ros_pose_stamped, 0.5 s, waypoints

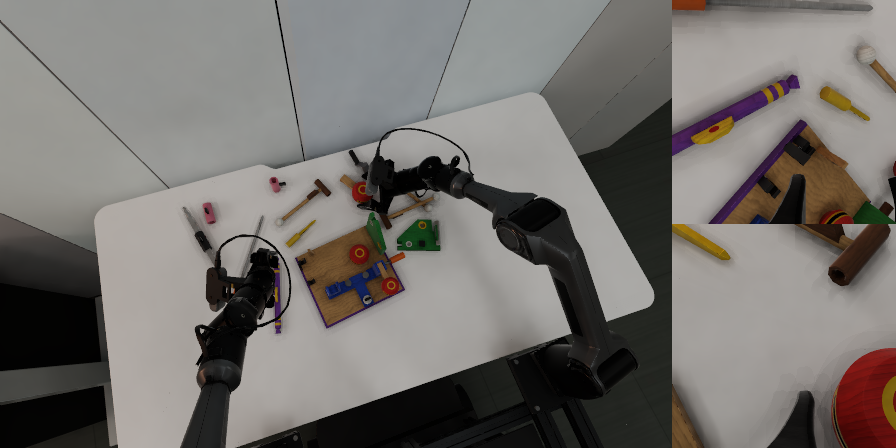R 528 -79 26, 34 61 -71, 87 -48 0, 80. L 378 204 150, 50 -28 -82, 72 -39 57, 63. Camera 197 119 916, 29 -10 -95, -33 -94 0
right_pose: {position: {x: 0.5279, y: -0.0788, z: 0.0259}, orientation: {x: -0.797, y: -0.470, z: -0.327, w: 0.191}}
right_gripper: {position: 0.0796}
left_pose: {position: {x: 0.3783, y: 0.2044, z: 0.1496}, orientation: {x: 0.821, y: 0.487, z: 0.150, w: 0.259}}
left_gripper: {position: 0.0634}

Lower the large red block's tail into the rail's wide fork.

right_pose: {position: {x: 0.5275, y: -0.0789, z: 0.0251}, orientation: {x: -0.798, y: -0.470, z: -0.326, w: 0.191}}
right_gripper: {position: 0.0244}
left_pose: {position: {x: 0.3786, y: 0.2046, z: 0.1497}, orientation: {x: 0.820, y: 0.488, z: 0.150, w: 0.259}}
left_gripper: {position: 0.0639}
